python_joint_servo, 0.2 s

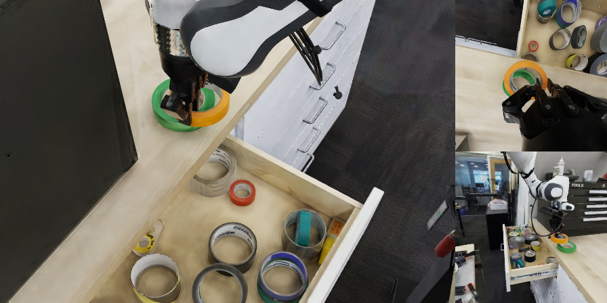R joints -19 27 18 -110 -10 138 4, 628 -26 82, 2 2 -100, 1 100 2, 19. Camera 369 470 756, 20 -54 -82, -93 -36 0
arm.servo_j([-0.338, 0.465, 0.307, -1.926, -0.173, 2.402, 0.069])
arm.gripper.move(0.019)

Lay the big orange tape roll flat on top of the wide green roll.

arm.servo_j([-0.332, 0.544, 0.290, -1.789, -0.208, 2.331, 0.005])
arm.gripper.move(0.000)
